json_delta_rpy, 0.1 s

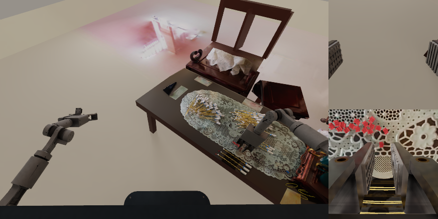R 446 -447 31, -2 3 -100, -66 -75 0, 17. L 600 452 177, 72 2 -69, 1 -100 -2, 81. Base. Camera 64 2 912, 61 1 -79, 0 -100 -1

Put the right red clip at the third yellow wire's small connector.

{"right": {"position": {"x": -0.2, "y": 1.1, "z": -1.7}, "rotation": {"roll": 0.3, "pitch": 0.1, "yaw": -0.1}, "grip": 0.24}}
